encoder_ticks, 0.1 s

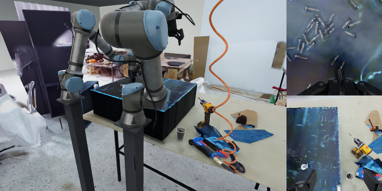R joints -72 -54 -111 -79 82 16, 373 -369 674, 48 -1 -88, 0 -100 0, 87. L joints -108 -108 -118 -44 92 51, 435 31 271, 0 1 -100, -94 -35 0, 4. Camera -662 -834 769, 77 52 -38, 56 -83 0
1229,1434,785,1153,2983,2230,87,816,814,702,1551,3092,2625,4

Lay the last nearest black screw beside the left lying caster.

1229,1434,785,1153,2983,2230,88,820,838,708,1524,3092,2630,0
